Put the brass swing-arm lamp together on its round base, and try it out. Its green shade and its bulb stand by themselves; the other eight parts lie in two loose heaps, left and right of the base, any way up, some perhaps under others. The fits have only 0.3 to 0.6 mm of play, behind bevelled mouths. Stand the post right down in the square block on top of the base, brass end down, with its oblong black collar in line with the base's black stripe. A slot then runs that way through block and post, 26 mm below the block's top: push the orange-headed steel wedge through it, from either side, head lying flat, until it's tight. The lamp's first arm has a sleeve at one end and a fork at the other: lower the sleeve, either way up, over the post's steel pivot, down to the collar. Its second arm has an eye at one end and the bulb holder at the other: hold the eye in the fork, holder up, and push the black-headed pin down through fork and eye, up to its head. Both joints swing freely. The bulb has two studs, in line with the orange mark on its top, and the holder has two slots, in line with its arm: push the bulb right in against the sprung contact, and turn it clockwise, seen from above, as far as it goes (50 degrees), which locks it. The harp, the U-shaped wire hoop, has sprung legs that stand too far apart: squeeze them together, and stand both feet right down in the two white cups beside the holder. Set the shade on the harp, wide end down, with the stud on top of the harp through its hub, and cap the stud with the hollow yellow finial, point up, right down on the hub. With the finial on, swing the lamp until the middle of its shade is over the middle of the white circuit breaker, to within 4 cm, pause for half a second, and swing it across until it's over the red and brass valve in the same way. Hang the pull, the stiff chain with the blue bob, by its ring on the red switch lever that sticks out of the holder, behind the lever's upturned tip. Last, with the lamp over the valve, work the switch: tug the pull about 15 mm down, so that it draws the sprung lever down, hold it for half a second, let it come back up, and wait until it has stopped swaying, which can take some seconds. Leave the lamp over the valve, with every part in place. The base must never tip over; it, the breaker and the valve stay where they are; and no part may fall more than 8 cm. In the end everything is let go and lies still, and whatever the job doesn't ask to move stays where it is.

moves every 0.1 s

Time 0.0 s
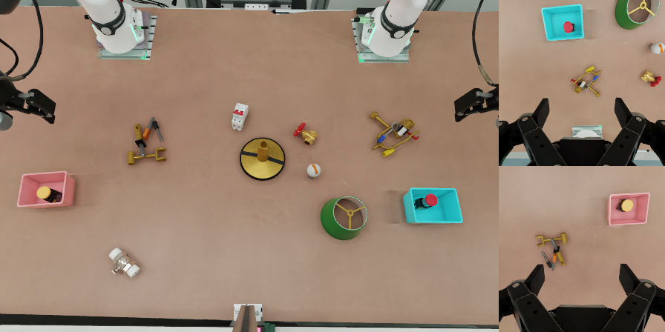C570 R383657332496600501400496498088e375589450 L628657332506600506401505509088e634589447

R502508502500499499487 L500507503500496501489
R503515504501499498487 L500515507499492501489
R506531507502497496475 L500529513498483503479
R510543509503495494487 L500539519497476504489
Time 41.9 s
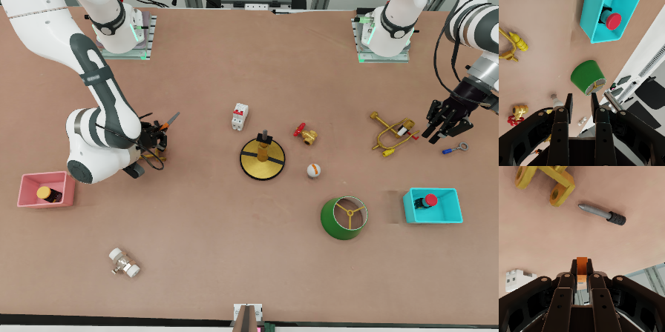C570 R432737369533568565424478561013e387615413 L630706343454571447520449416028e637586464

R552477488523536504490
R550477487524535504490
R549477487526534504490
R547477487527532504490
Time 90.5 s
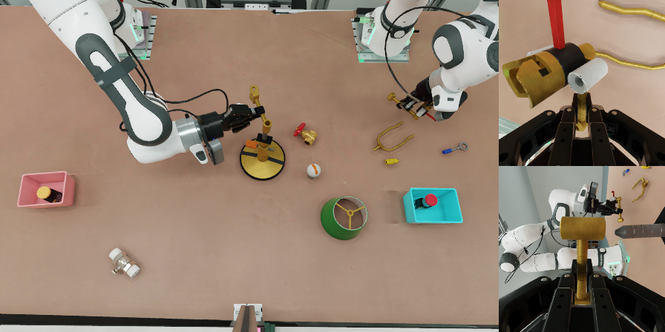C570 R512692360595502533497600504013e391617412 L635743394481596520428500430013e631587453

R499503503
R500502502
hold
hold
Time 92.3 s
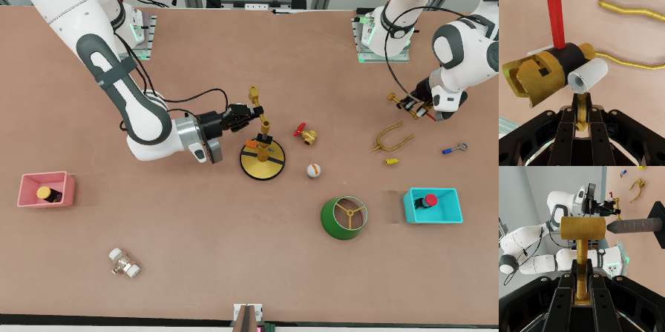C570 R512694360595501531497600505013e391616413 L635743394481596520428500430013e631587453

R500502499
R500503498
R501504498
R501505499
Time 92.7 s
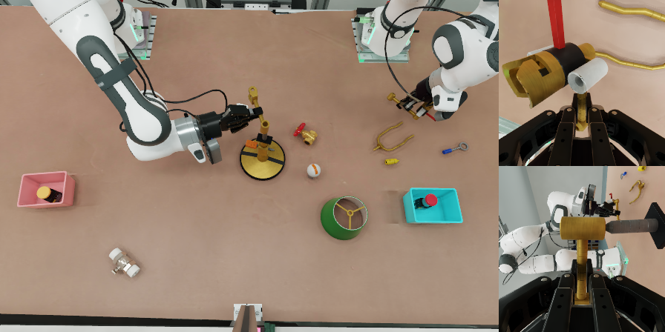C570 R511695360595501530498600504013e391617413 L635743394481596520428500430013e631587453

R502505499
R502505499
R502504499501499500490
R502506498
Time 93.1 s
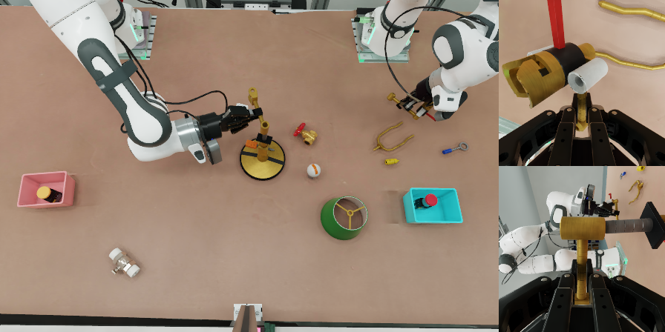C570 R511696361595501530498600504013e391617412 L635743394481596520428500430013e631587453

R502508498
R502510498501499501490
R502513498
R502515498
R502517498
R502519498
R502520498
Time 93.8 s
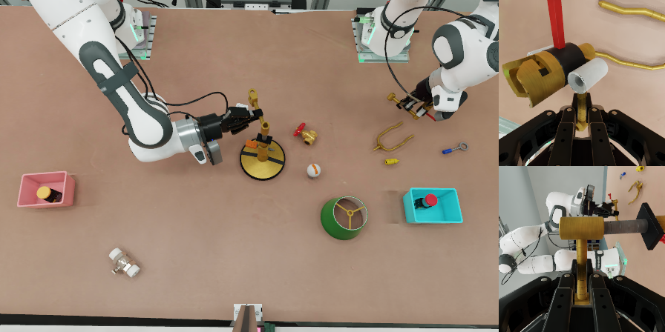C570 R512698360595500530498600504013e392618411 L635743394481596520428500430013e631587453

R501521499
R501520499
R501518498
R501519498
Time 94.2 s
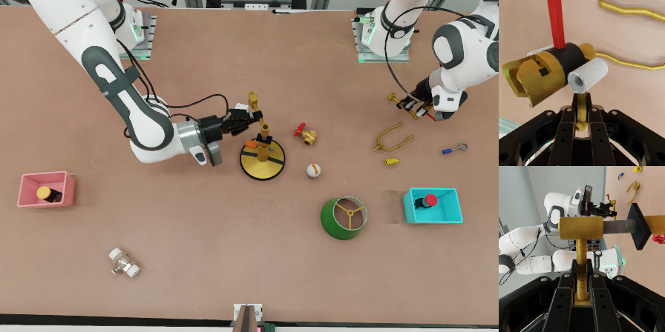C570 R511701360596500529499600504013e392620410 L635743394481596520428500430013e631587453

R502521498
R502522499
R502523499
R502523499
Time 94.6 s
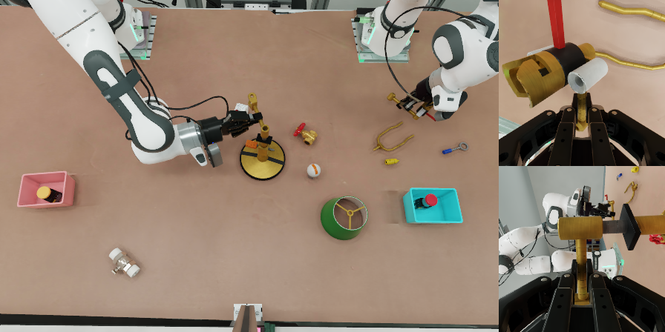C570 R511703360596500529499600504013e392621409 L635743394481596520428500430013e631587453

R502522499
R502519499
R501519499500498502490
R501519499500498503490
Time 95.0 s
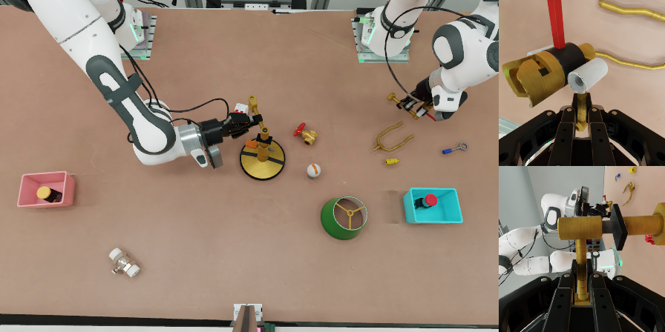C570 R511706360596500529499600505013e392623408 L635743394481596520428500430013e631587453

R500518499500498503490
R500519499501498503490
R500521500501498503490
R500522500501498504490
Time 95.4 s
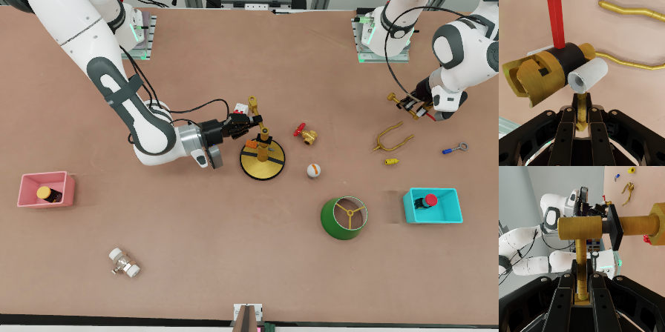C570 R512706360596499529499600505013e392623408 L635743394481596520428500430013e631587453

R500521500501498504490
R500520500501498504490
R500519500501498504490
R499518500501498504490
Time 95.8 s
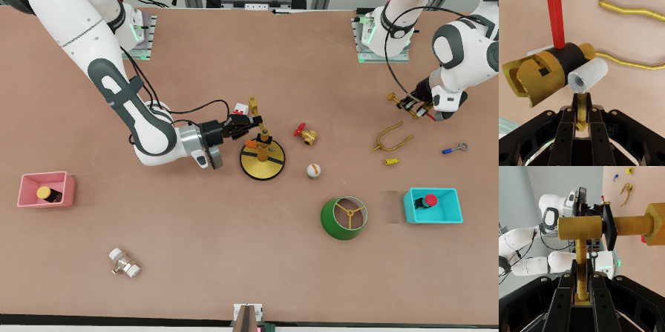C570 R512708360596500528499600505013e392624407 L635743394481596520428500430013e631587453

R499516500501497503490
R499511500500497502490
R499510500500498503490
R499510500500498503490
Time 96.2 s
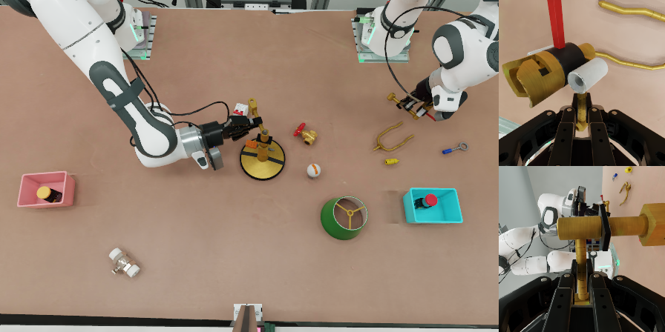C570 R512709360596500529499600505013e393625407 L635743394481596520428500430013e631587453

R499510500500498503490
R499510500500498503490
R500505500500499502490
R500500499500500500490
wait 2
R500500499500500500514
R500500499500500500513
R500500499500500500513
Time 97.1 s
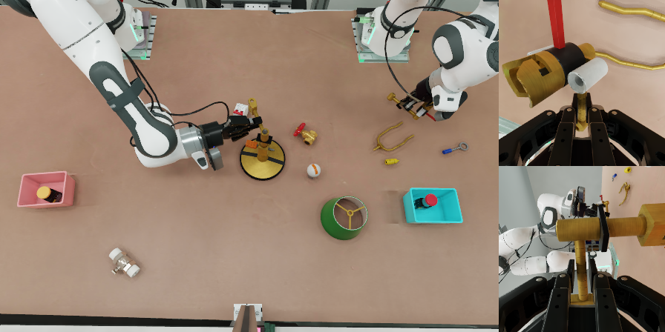C570 R511710360596500529499600505023e393625407 L635743394481596520428500430013e631587453

R501499500500500500505
R501497500
R502495500
R502495500
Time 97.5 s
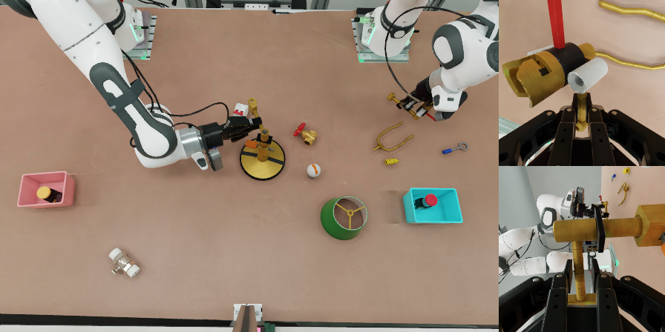C570 R511710360596500529499600505026e393626407 L635743394481596520428500430013e631587453

R501496501
R501497502
R500498502
R500499502
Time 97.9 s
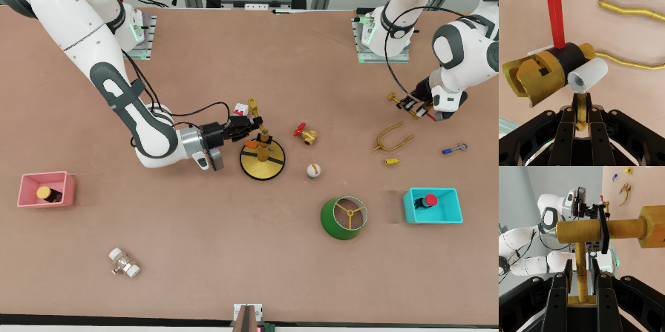C570 R512709360596500529499600505026e392626407 L635743394481596520428500430013e631587453

R492499499
R485500496
R471500493500500502500
R458501492499499503500
R438504497496498510500
